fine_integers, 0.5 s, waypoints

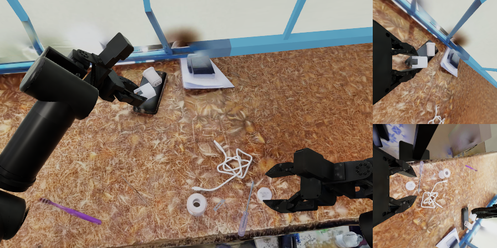R 374 -145 63, 0 55 -84, 100 0 1, 65. L 569 268 65, 39 -36 -85, -69 -73 -1, 43. Camera 165 22 740, 45 11 -89, 23 -97 0
37411,-14470,6281,-18875,-18989,-5698,6514,56926,26751,6527,26385,-10538,7657,4311

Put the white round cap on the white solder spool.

37264,-14853,2139,-18912,-18924,-5642,6398,57124,27014,3059,26364,-10542,7615,0
